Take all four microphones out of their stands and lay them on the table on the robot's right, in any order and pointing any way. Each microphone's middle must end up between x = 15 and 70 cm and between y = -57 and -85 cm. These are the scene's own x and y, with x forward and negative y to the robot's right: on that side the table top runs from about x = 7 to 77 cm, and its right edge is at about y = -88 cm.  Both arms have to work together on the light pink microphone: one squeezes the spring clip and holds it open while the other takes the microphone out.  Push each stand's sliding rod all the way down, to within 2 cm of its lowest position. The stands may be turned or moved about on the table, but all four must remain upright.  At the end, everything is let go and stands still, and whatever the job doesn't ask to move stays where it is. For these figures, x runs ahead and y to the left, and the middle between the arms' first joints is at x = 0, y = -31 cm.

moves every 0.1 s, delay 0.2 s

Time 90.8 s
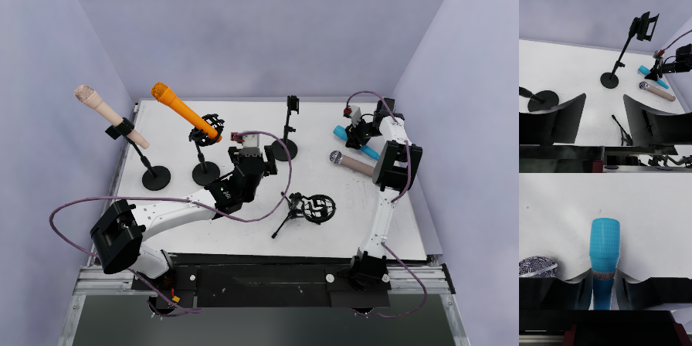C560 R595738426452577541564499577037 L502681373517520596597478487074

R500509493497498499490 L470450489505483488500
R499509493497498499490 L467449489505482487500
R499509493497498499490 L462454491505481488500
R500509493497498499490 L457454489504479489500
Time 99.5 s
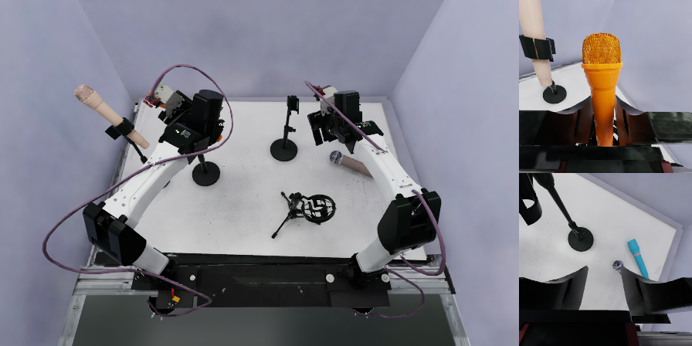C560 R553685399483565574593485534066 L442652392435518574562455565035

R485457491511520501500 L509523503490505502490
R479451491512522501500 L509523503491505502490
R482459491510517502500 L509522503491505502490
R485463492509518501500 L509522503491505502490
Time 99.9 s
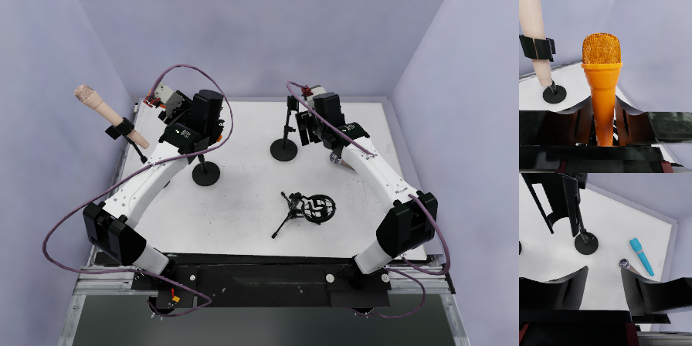C560 R546681396491562578596484524066 L442652392435518574562455565035

R486470493508521500500 L509522503491505502490
R479469492508523500500 L509522503491505502490
R482475492507517500500 L509522503491505502490
R488477497507517500500 L509522503491505502490
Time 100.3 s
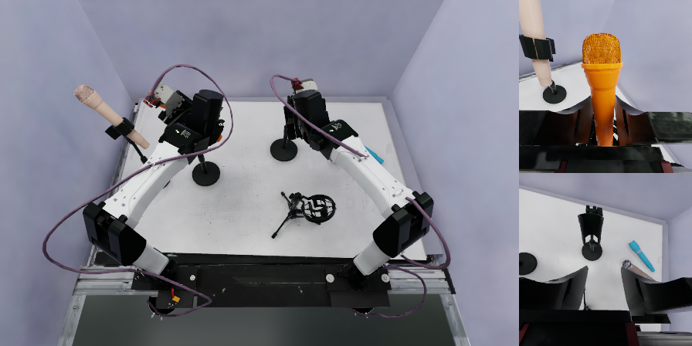C560 R535670394501554584598484509066 L442652392435518574562455565035

R495478501508518500500 L509522503491505502490
R492476505509517500500 L509522503491505502490
R488478502508514500500 L509522503491505502490
R495482499506511499500 L509522503491505502490
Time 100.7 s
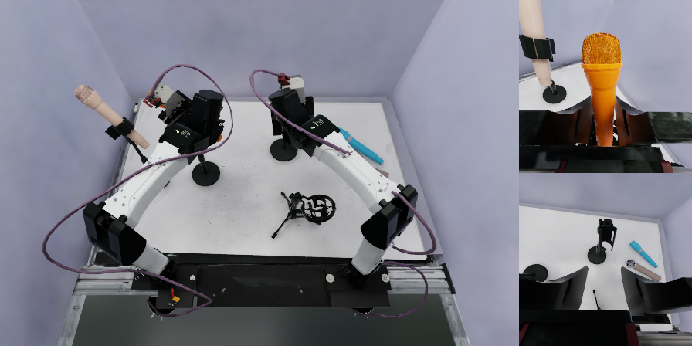C560 R527665394510549587599485497066 L442652392435518574562455565035

R504487502505509499500 L509522503491505502490
R510491504504508498500 L509522503491505502490
R510493506503506498500 L509522503491505502490
R510495508503505499500 L509522503491505502490
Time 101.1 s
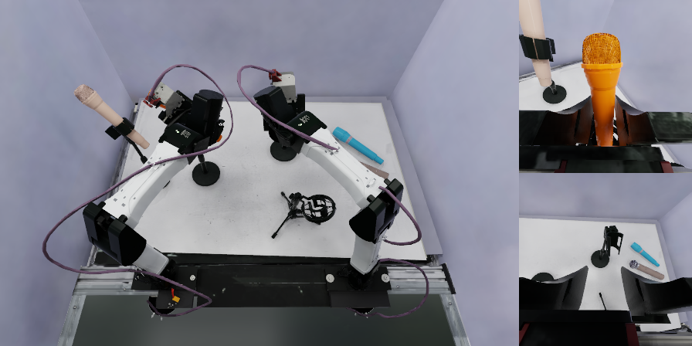C560 R522663396515546588599486491066 L442652392435518574562455565035

R508494509503505499500 L509522503491505502490
R509492510504504500500 L509522503491505502490
R507492510504504500500 L509522503491505502490
R505491508504503500500 L509522503491505502490
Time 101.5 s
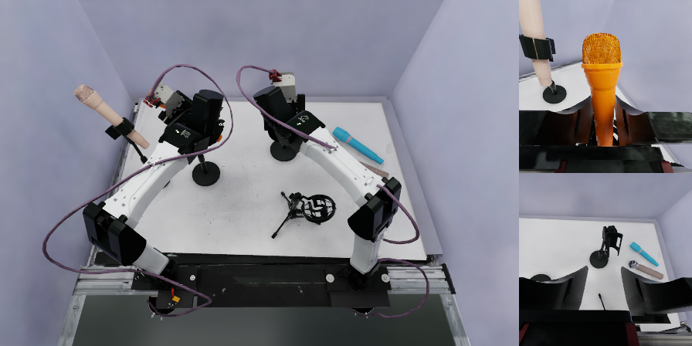C560 R523665397517546587598485489066 L442652392435518574562455565035

R504491505503502499500 L509522503491505502490
R504491503503502499500 L509522503491505502490
R504490502503502499500 L509522503491505502490
R504490502503502499500 L509522503491505502490
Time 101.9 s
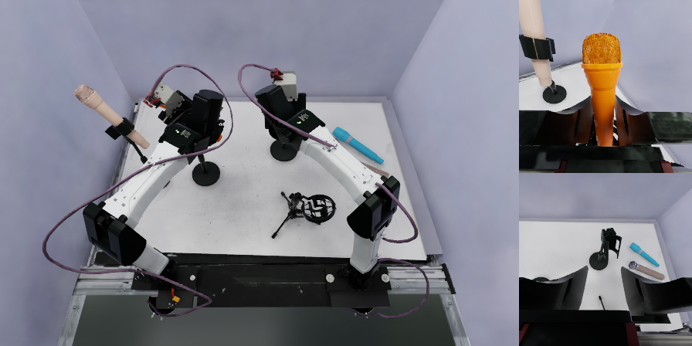C560 R524665399518545587598486487066 L442652392435518574562455565035

R504490502503502499500 L509522503491505502490
R504490502503502499500 L509522503491505502490
R504490502503502499500 L509522503491505502490
R504491502503502499500 L509522503491505502490
R505491502503502499500 L509522503491505502490
R504491501502502499500 L509522503491505502490
R505492501502502499500 L509522503491505502490
R505492501502502499500 L509522503491505502490
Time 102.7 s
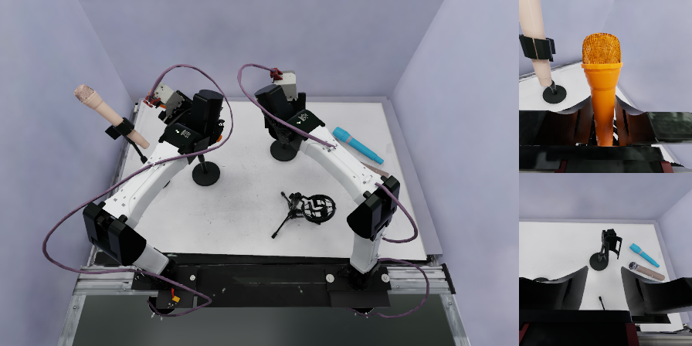C560 R523665399517545588598486488066 L442652392435518574562455565035

R505492501502502499500 L509522503491505502490
R505492501502502499500 L509522503491505502490
R504492501502502499500 L509522503491505502490
R504492501502502499500 L509522503491505502490
R504492500502502499500 L509522503491505502490
R504493500502502499500 L509522503491505502490
R504494500502502499500 L509522503491505502490
R504494500 L509522503491505502490
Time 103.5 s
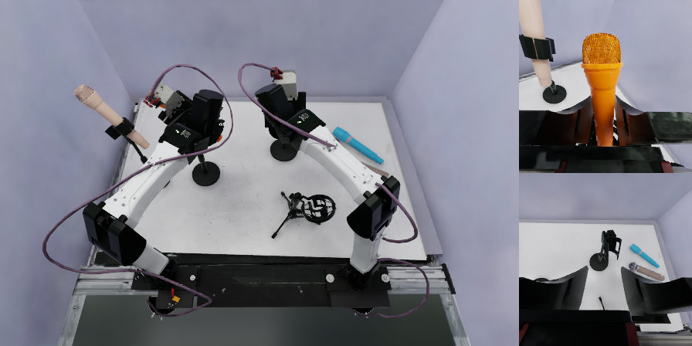C560 R523664399517545588598486488066 L442652392435518574562455565035

R504494500502502499500 L509522503491505502490
R504494500502502499500 L509522503491505502490
R504494500502502499500 L509522503491505502490
R504494500502502499500 L509522503491505502490
R507495510502502499500 L509526503491505502490
R508497520 L509530503491505502490
R510502532 L509531503491505502490
R508508539 L509530503491505502490
R504511535 L509527503491505502490
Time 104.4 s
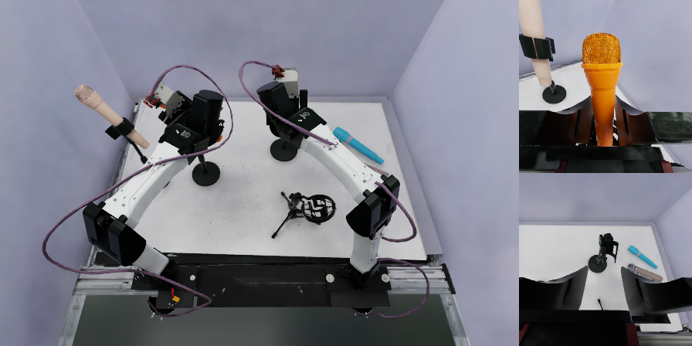C560 R526663403520543588598485485066 L442653392435518574562455565035

R498511529500497502500 L509526503491505502490
R494504517500496503500 L510541502484506505490
R492498509501496503500 L511556500477508508490
R491495504501496503500 L511556500477508508490
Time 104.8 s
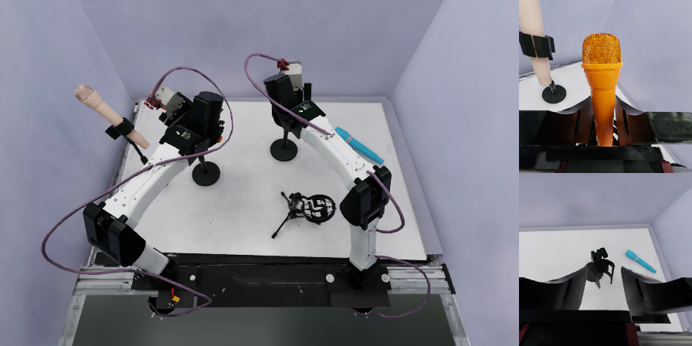C560 R530668413524543587597483482066 L442654392435518574562455565035

R492499499501496503460 L511568499477508508490
R492503496500496503460 L510577498477508507490
R493504495500497502460 L509571497478508507490
R494505495499497502462 L508569496479508506490
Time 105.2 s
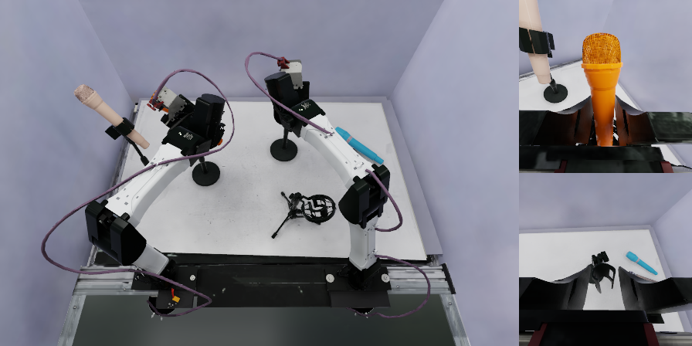C560 R530668414523543587597484482055 L442657392435519574562457565035

R494505495499497502462 L507566496481508506490
R494505494499497502462 L506571495482508506490
R494505494499497502490 L506571494482508505490
R494516492494496500490 L505568493482508505490
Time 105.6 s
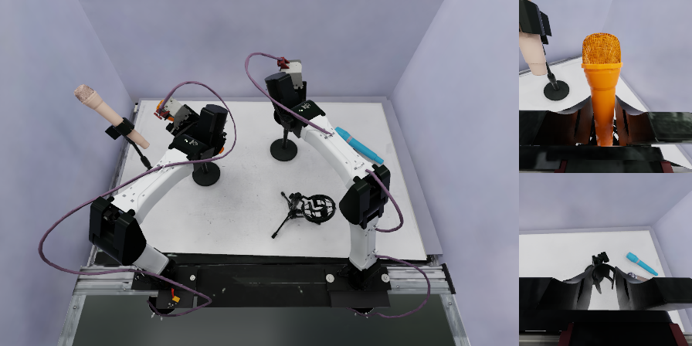C560 R530667415523541588597484482039 L443669392436521574563460567035

R494527490490496498490 L505566492483507505490
R494527490490496498490 L504567492483507506490
R494526490491496499490 L504569491483507506490
R494526490491496499490 L504567492481507506490
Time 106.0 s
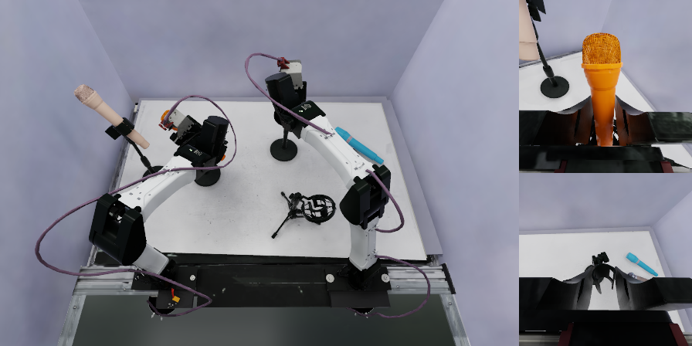C560 R530667415523541588597484482039 L443678392436521574563460566035

R494526490491496499490 L505565492480507506490
R494526490491496499490 L506565491477507507490
R494526490491496499490 L506565491476507507490
R494525490491496498490 L506565490476507508490
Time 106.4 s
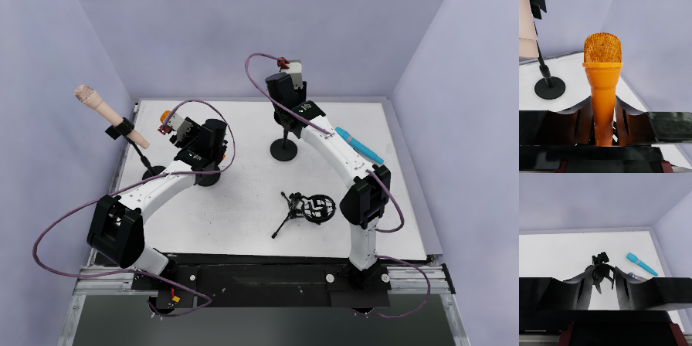C560 R530667415523541588597484482039 L442678393436517575562455564035

R495526491491497498490 L505564490476507507490
R495537488487496496490 L505564490476507507490
R496549485482495494490 L505564491476507507490
R497563482480495493490 L505557492479506506490
R498577479478495492490 L505548493483506504490
R497575479478495492490 L505549493482506505490
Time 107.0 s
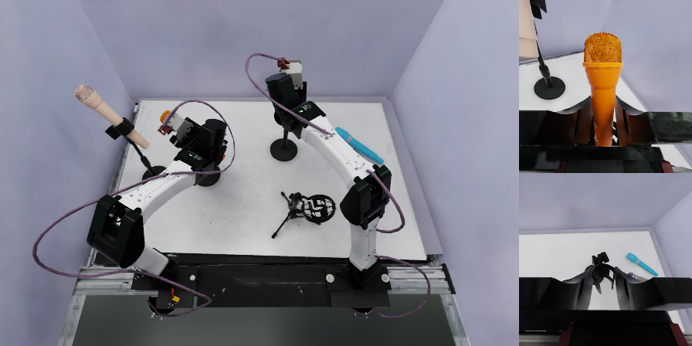C560 R530668415523541588597484482039 L442678393436517575562454564034

R497569480478495493490 L505551493482506505490
R498576477476494491490 L505544494485505504490
R499575477476494491490 L505544494485505504490
R499573477476494491490 L505544494484505504490
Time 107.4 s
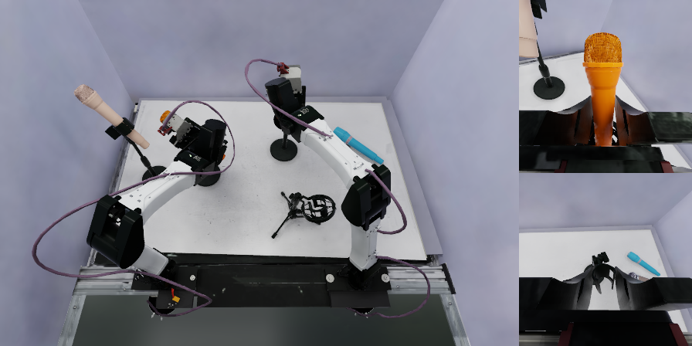C560 R530671415523541588597484482039 L442678393436517575562454563034

R499575476477494492490 L504531496490503502490
R499572476477494492490 L504531496490503502490
R499570476477494492490 L504532496489503502490
R500573475477494491490 L504520498495502500490
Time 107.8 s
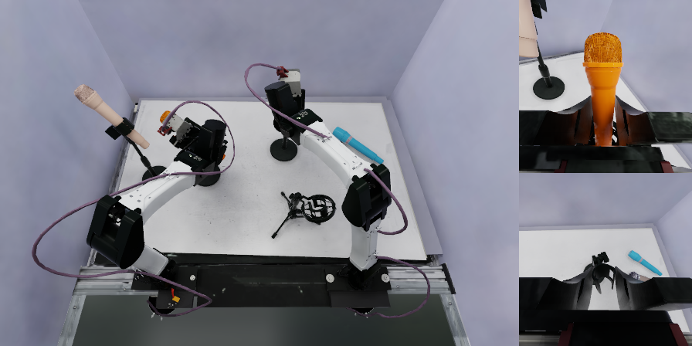C560 R530676415523541588597484482039 L442678393436517575562453563034

R500570475477494491490 L504519498495502500490
R500569476477494492490 L504520498495502500490
R500572475477494492490 L503508500500500498490
R500570475477494492490 L503508500
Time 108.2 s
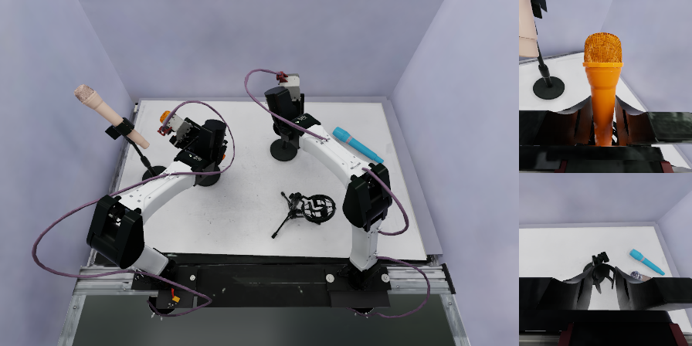C560 R530679414523542588597484482039 L442678393436517575562453563034

R500569475477494492490 L503509499
R501572474478494492490 L502497501504499496490
R501570474478494492490 L502497501504499496490
R501569474478494492490 L502497501504499496490
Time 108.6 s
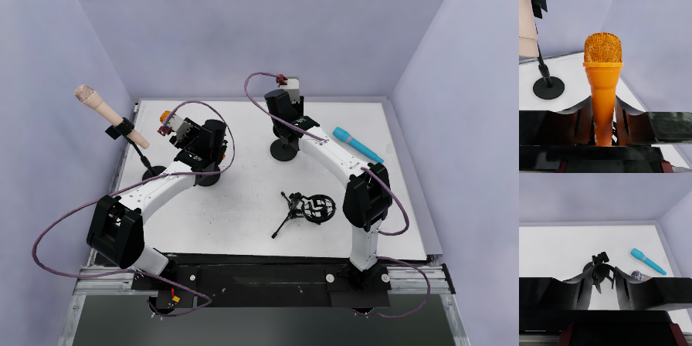C560 R530682414523542588597484482039 L442678393436517575562453563034

R501571474477494491490 L504498501504500496490
R501569474477494491490 L504498501504500496490
R501567474477494491490 L504498502504500496490
R502573473478494491490 L503498502504500496490
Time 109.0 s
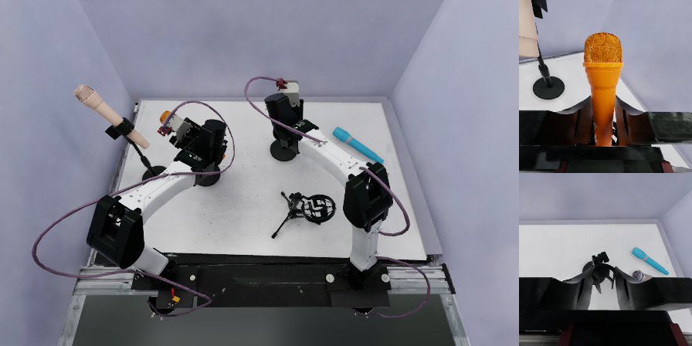C560 R530685414523542588597484482039 L442678393436517575562453563034

R502572473478494491490 L503498502504500496490
R502570473478494492490 L504498501504500496490
R502571473477494492490 L504498501504500496490
R502569473477494491490 L504498501504500496490
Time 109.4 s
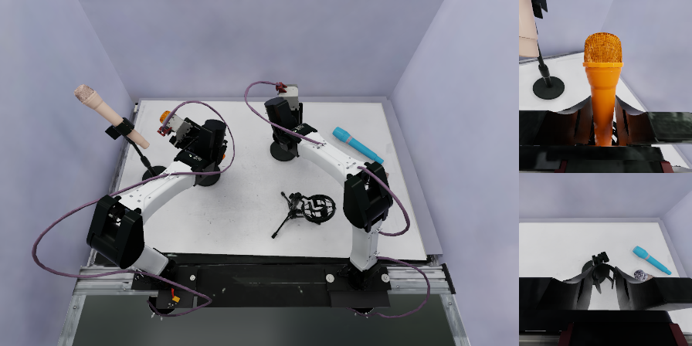C560 R530689414523542588597484483039 L442678393436517575562453563034

R502567473477494491490 L503498502504500496490
R503574472477494491490 L503498502504500496490
R503573472477495491490 L503498502504500496490
R503571472477495491490 L503498502504500496490
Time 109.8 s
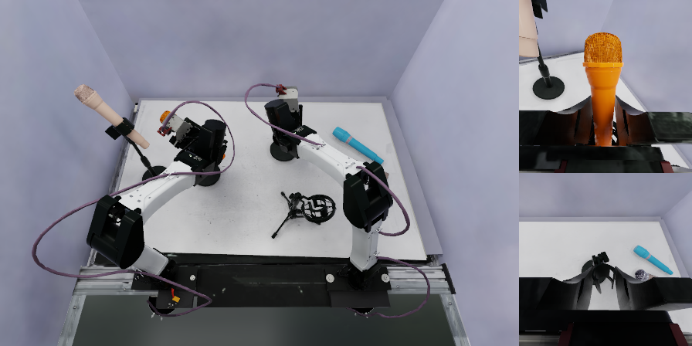C560 R530690414523542588597484483039 L442678393436517575562453563034

R503575472477495491490 L503498502504500496490
R503574472477495491490 L503498501503500496490
R503573472477495491490 L502498501503500497490
R503569472477495491490 L502498501502500498490
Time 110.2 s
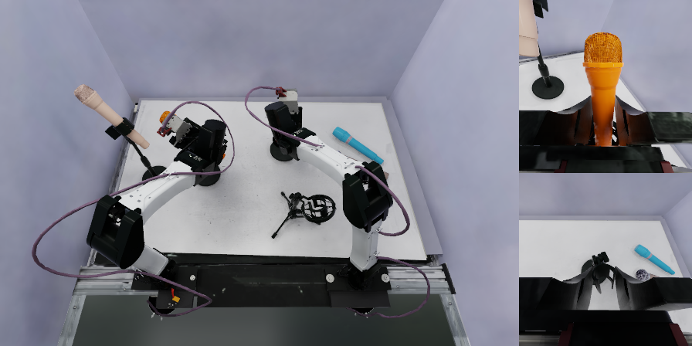C560 R530693414522541588597484483039 L442678393436517575561452563034

R503568472477495491490 L502498501
R503567473477495491490 L502498501
R503567473477495491490 L502498501
R503566473477495491490 L502498501
